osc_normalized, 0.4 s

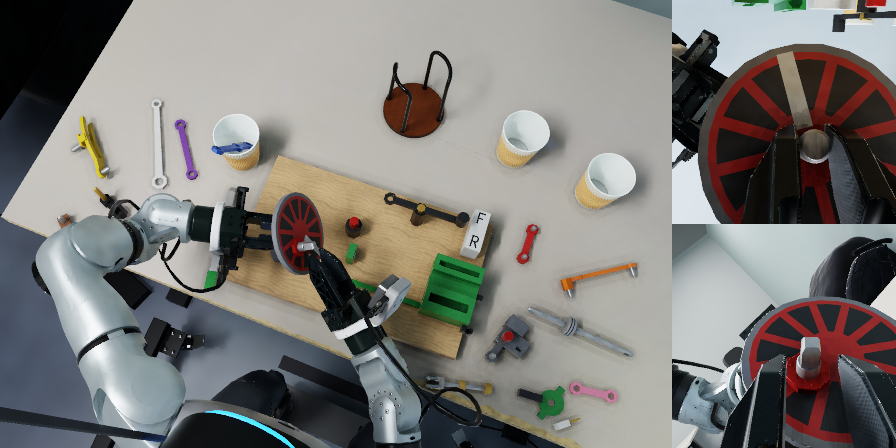R 257 66 152, 53 80 27, 68 -22 -70, 23. L 276 122 128, 34 -93 -14, 94 35 -1, 14. Camera 61 -52 944, 30 14 -94, 43 -90 0

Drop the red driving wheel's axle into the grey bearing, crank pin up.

[0.030, 0.046, 0.015, 0.000, 0.000, 0.000, 0.46, 0.000, 0.002, 0.000, 0.000, 0.000, 0.000, 1.00]
